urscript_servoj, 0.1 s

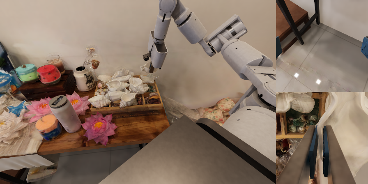R joints 1 46 40 -91 75 123 -24, 456 -448 159, 25 -9 -96, 84 -47 26, 5. L joints -80 -90 106 -99 20 44 -23, 515 406 -263, 74 0 -67, 0 -100 0, 94. Torso joints 255. Base. Head -38 42. Camera 44 -35 510, 59 -46 -67, -61 -79 0
servoj([0.0153, 0.7996, 0.6987, -1.5897, 1.3012, 2.1535, -0.4136]) # right
rq_move(241) # right
servoj([-1.4014, -1.5759, 1.8500, -1.7251, 0.3407, 0.7729, -0.3927]) # left
rq_move(0) # left
set_torso([0.255])
set_base([0.000, 0.000, 0.0000])
set_head([-0.6622, 0.7318])

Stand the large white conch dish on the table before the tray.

servoj([0.0295, 0.8335, 0.7096, -1.7252, 1.3870, 2.2437, -0.1500]) # right
rq_move(255) # right
set_base([0.000, 0.000, -0.0010])
